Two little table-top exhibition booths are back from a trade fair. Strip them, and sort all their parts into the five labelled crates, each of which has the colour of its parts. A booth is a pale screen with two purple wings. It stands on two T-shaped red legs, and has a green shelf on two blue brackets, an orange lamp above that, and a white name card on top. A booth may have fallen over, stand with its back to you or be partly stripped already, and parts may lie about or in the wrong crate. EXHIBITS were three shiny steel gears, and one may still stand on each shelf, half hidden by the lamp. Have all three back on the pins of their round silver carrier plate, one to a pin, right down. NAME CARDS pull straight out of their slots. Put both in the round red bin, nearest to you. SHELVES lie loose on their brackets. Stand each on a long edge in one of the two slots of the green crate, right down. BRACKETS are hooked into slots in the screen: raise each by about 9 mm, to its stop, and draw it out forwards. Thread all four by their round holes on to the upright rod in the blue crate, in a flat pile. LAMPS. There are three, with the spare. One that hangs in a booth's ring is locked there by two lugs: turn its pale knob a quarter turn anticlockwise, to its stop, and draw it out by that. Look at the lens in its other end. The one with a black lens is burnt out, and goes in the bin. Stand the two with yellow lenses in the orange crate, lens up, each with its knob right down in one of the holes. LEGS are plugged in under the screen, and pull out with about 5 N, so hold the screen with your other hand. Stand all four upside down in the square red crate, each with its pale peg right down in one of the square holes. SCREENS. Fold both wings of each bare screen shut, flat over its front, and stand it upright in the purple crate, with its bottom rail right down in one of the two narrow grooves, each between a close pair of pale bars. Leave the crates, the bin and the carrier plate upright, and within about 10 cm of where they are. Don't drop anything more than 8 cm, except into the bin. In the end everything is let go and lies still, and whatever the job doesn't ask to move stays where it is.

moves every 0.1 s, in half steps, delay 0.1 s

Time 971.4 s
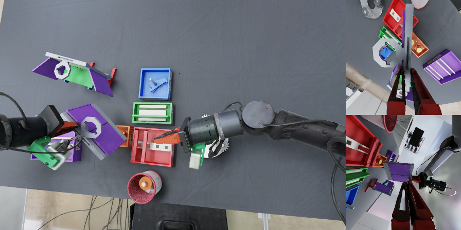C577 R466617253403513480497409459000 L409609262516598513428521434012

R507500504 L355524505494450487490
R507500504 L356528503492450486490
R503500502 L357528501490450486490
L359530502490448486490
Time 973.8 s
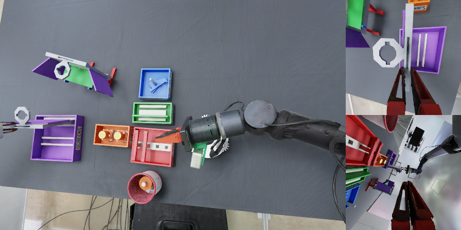C577 R467617253403513480496409459000 L347629264525595518498520402012

L502506501
L502502501
L503502502
hold
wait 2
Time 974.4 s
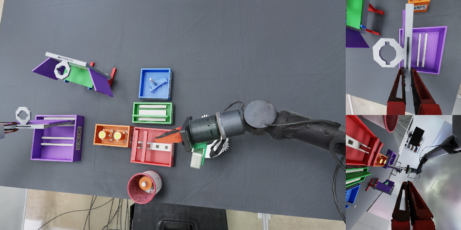C577 R467617253403513480496409459000 L347629264525595518498519402012

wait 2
L498504503501502498490
L496506507
L495506504
hold
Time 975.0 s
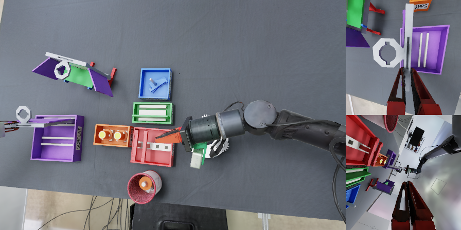C577 R467617253403513480496409459000 L346630265525595519498520402012

L501504498
L501504498
L501506498
L501504498
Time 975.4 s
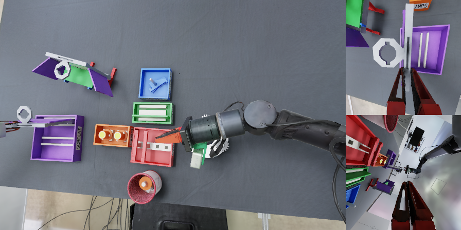C577 R467617253403513480496409459000 L346631265526595519499520402012

L500504500
L500504500
L500506500
L500500500
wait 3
L500500496
L499500490
L498500489
L496502488
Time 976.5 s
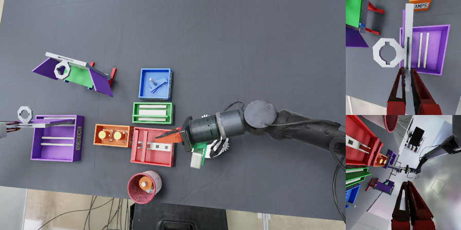C577 R467617253403513480496409459000 L346631265526595519498520402012

L496502488
L498500489
L498500489
L499502494497498501490
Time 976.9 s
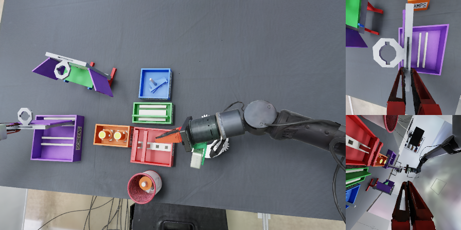C577 R467617253403513480496409459000 L346631264526595520498521402012

L498502499494498498490
L501502503493500500490
L502502504490500501490
L502504504488500500490
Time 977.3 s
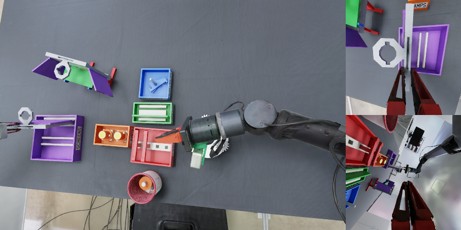C577 R467617253403513480496409459000 L346632265526595517499518402012

L502504504488500500490
L502502504488500500490
L502502504488502500490
L502502501488502500490
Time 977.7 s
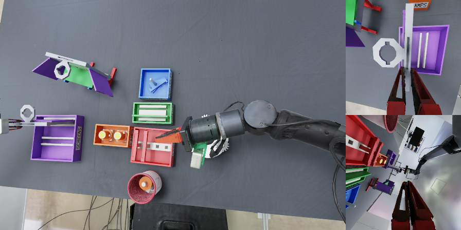C577 R467617253403513480496409459000 L346633267526596511498512401012

L501502503488500500490
L502502504490500501490
L502502504490500501490
L502500504490500501490
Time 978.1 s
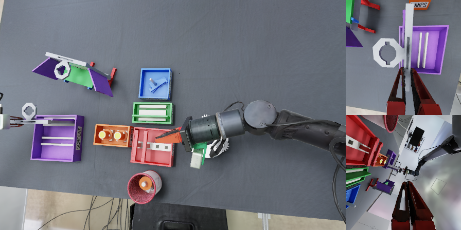C577 R467617253403513480496409459000 L346634269526596507499507400012

L501500506491500499490
L501500506491500499490
L502504504491500499490
L503506502493502500490
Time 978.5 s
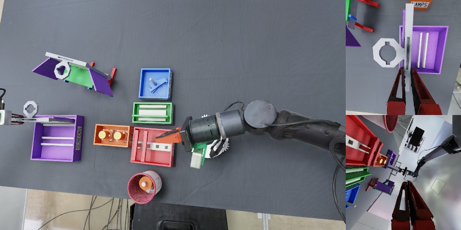C577 R467617253403513480496409459000 L346634270526597502499502400012

L502508501
L502510501496500500490
L500506500
L502504497
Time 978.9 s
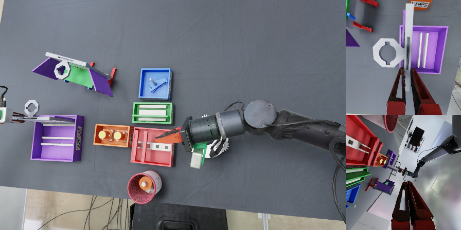C577 R467617253403513480496409459000 L346635271526597500499500400012

L502506497
L502506497
L502504497
L502504497
L502506497
L502506497
L502504497
L502504497
L502504497498500499514
L502504497498500499507
L493482496
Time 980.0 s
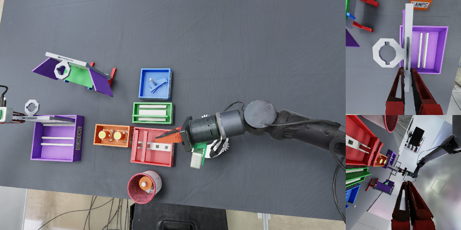C577 R467617253403513480496409459000 L347635270526597499498499400019

L484456499
L502442527504502505500
L523440553506506509500
L558448577507514512511
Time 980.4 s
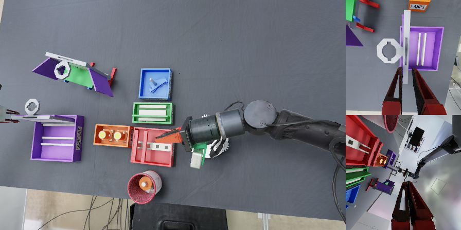C577 R467617253403513480496409459000 L348627276522597499496500400020

L579458593506518513511
L587464598506520513506
L589466599508518514500
L588468596508518514500
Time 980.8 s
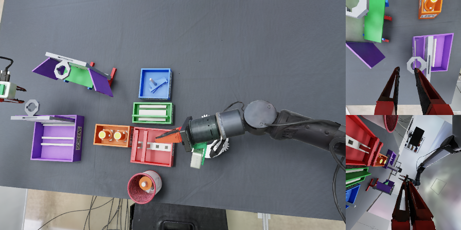C577 R467617253403513480496409459000 L361622292514599500486502401028

L591468596506520513500
L589468595506518513500
L587466594508518514500
L571470574507514512500
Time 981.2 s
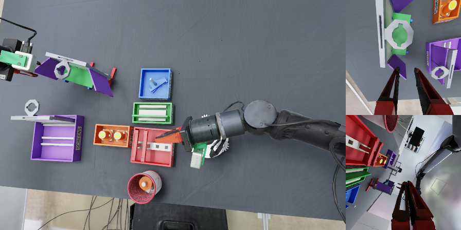C577 R467617253403513480496409459000 L377617310505600502475504403028

L559474556505510508500
L531484529501506506500
L509488513
L496492502
